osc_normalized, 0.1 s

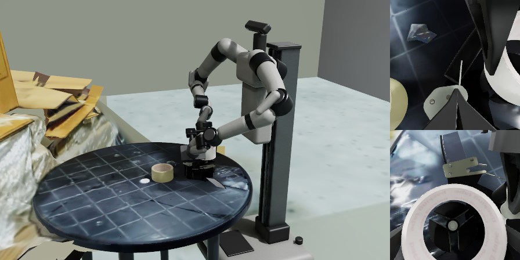R 276 90 97, 9 68 -72, 99 -13 0, 83. L 356 112 76, -14 -70 -70, -98 20 0, 0. Camera 919 1697 827, -32 -88 -34, -94 34 0

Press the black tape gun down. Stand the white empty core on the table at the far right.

[0.086, -0.093, 0.005, -0.015, 0.002, -0.042, -0.47, 0.020, -0.012, 0.053, -0.016, -0.017, -0.009, 1.00]
